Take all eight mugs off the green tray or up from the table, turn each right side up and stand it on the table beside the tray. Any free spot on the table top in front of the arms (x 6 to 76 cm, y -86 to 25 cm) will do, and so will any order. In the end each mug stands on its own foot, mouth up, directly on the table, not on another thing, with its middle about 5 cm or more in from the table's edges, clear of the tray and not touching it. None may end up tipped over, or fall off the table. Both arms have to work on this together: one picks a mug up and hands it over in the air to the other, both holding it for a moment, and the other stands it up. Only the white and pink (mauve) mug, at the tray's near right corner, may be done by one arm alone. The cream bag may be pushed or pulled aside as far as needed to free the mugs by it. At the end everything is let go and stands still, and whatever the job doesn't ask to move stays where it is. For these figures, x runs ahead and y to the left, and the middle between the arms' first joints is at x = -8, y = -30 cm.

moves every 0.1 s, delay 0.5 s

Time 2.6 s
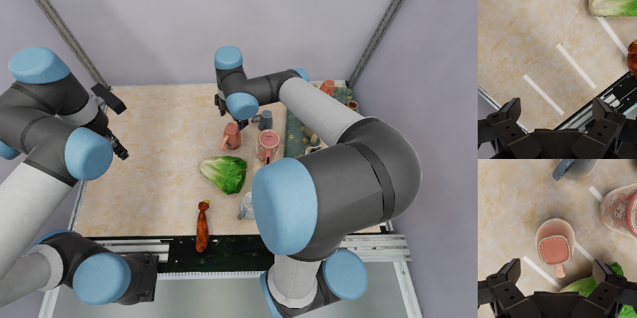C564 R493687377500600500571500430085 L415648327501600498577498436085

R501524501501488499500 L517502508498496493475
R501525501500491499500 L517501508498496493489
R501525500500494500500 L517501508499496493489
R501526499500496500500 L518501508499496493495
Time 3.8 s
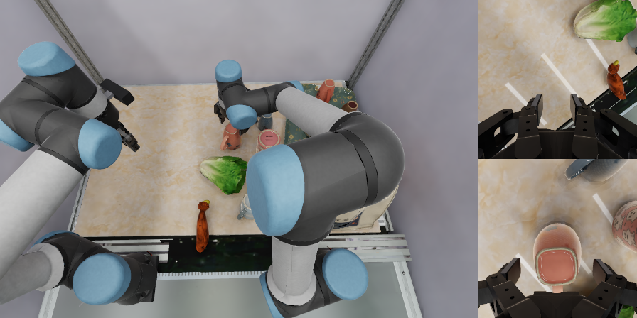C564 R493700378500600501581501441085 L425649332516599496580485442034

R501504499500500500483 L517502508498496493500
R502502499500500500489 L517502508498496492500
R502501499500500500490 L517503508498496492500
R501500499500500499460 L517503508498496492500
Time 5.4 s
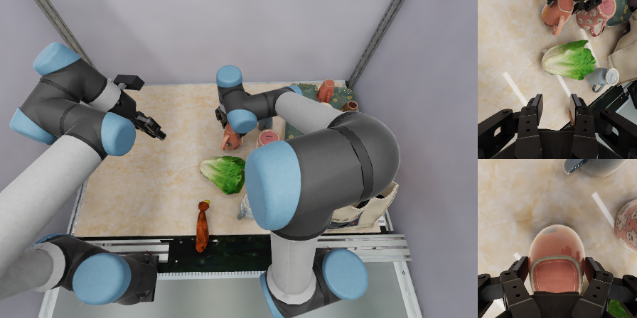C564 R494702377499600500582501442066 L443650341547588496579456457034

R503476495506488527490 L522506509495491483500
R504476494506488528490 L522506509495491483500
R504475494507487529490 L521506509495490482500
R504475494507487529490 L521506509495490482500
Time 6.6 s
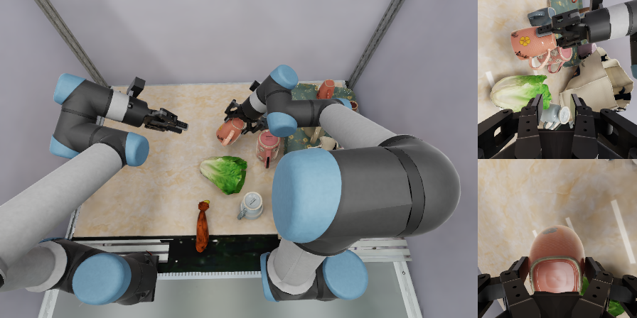C564 R496688373444583501578553466066 L459653349580559505559422480034

R505476494506488529490 L521505507495491483500
R504481496505491523490 L516505504496493487500
R505482497505492521490 L515505504496494488500
R505483498505492520490 L515505504497494488500
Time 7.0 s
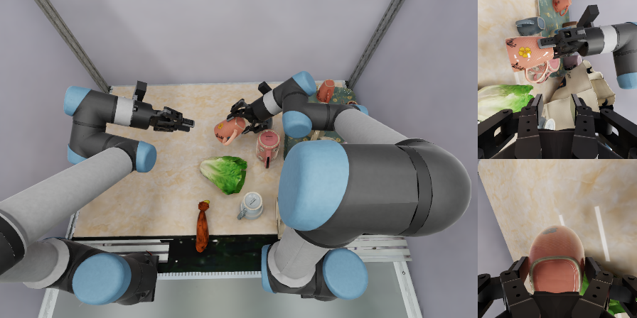C564 R497682370423564496563574478066 L465654352588546511547413487034

R504484498504492518490 L514505504497495489500
R504484498504492518490 L514504504497495489500
R504485498504493517490 L513504503497495490500
R504485498503493516490 L512503504497495490500
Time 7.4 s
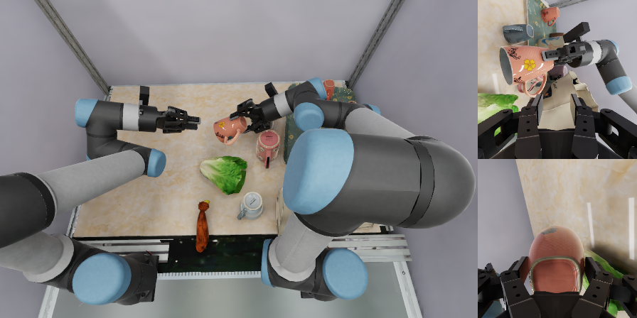C564 R498678369413548491549586485066 L469655354592536515537407492034

R504486498503494515490 L511503504497495491500
R503487499503495514490 L510503504498496492500
R503488499503495513490 L510503504498496493500
R503489499503496511490 L509502504498497494500
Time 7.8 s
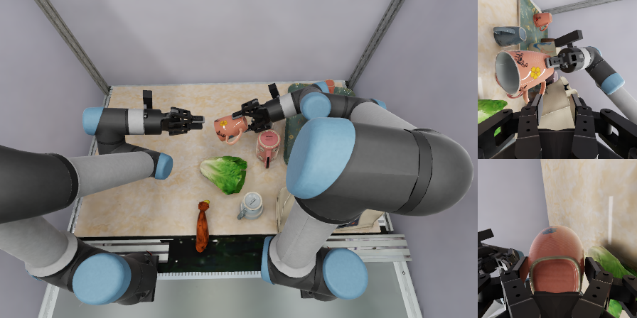C564 R498675367407535485536593491066 L472656355594527519529404495034

R503490500502496510490 L508502504498497494500
R503491500502496509490 L508502503498497494500
R503492500502496508490 L507502503499497495500
R502493500502497507490 L506502503499498496500
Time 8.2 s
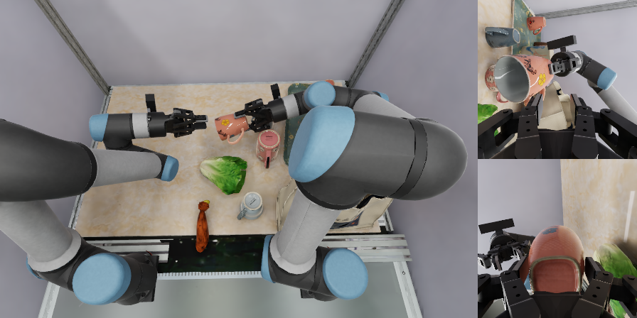C564 R499672366404522480524597495066 L475656356595520523521402498034

R502494500502497506490 L505501502499498496500
R502494500501497506490 L505501502499498497500
R502494500501498506490 L505501502499498497500
R502494500501498505490 L505501502499498497500
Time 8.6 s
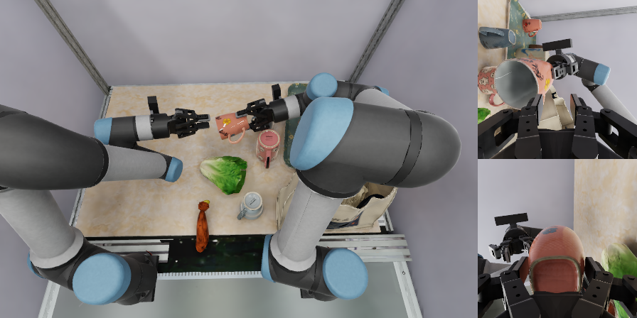C564 R500671366404516478517599496066 L476656357596516525517401499034

R502494500501498505490 L505502502499499497500
R502495500501498505490 L504502502499499497500
R502495500501497505490 L504502502499499497500
R502495500501497505490 L504501502499498497500
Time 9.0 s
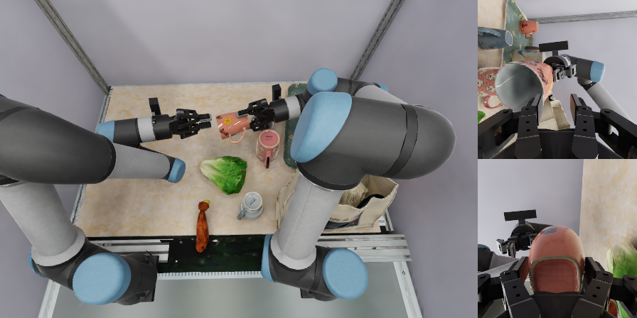C564 R500670366404511476511599498066 L477656357596513526514401500034

R502495500501497505490 L504501502499498497500
R502494500501498505490 L505501502499498497500
R502494500501498505490 L505501502499498497500
R502495500501498504490 L504502502499499497500
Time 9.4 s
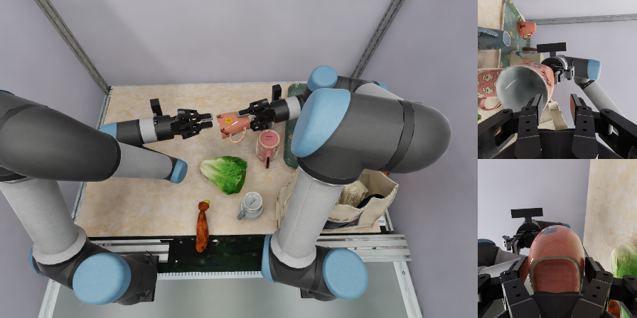C564 R500669365404506474506600499066 L478657358596511527511401501034

R501496500501498503490 L503501502
R501497501 L502501501
R501497501
R500498501
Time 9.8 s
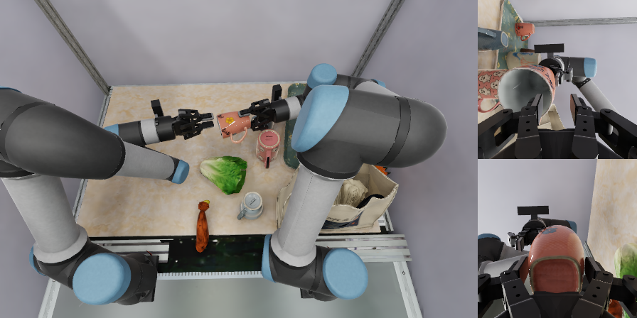C564 R501668365404502472503600499066 L479657358595509529509400502034

R500498501
hold
hold
hold
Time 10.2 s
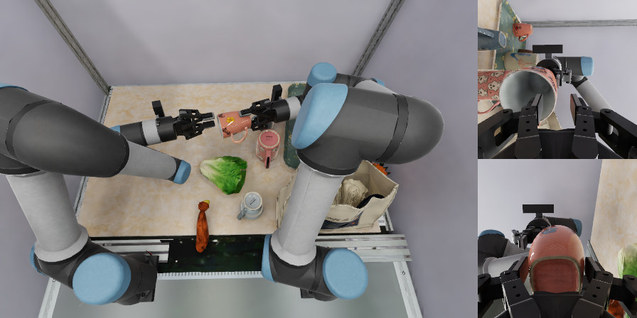C564 R501667365404500471500600500066 L480657359595507529507400502034

hold
hold
L506500501
L512500503
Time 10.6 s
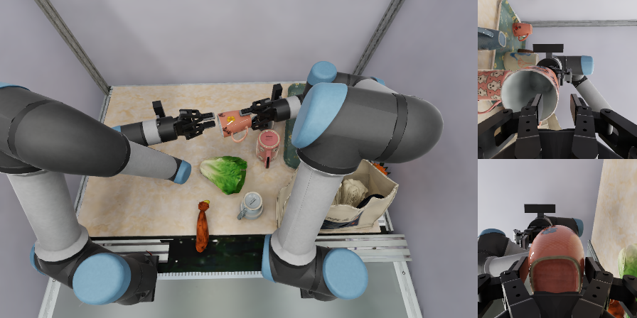C564 R501667365404500471500600500066 L480657359595507529507400502034

L517501504
L521501505500499500500
L518501504
L519501505
L519501505
L521501506
L522502506
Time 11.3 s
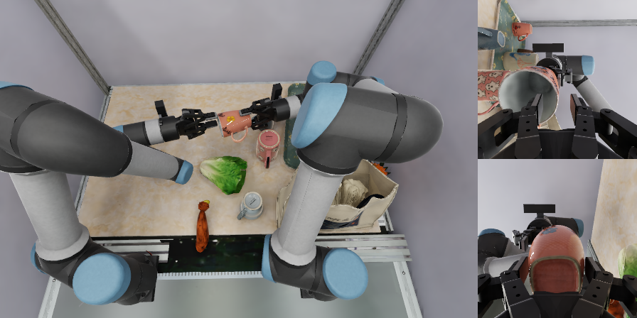C564 R501667365404500470500600500066 L483657360595507529507400502034

L517501505500500500481
L512501503500500500481
L507501502500500500475
L503501501500500500475
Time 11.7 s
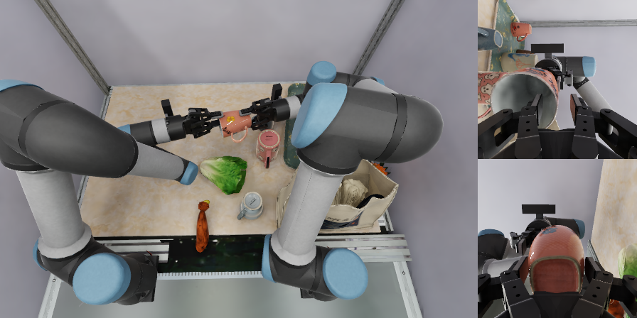C564 R501667365404500470500600500066 L487657361595507530507400502034

L501500500500500500479
L500500500500500500489
L500500500500500500488
L500500500500500500491
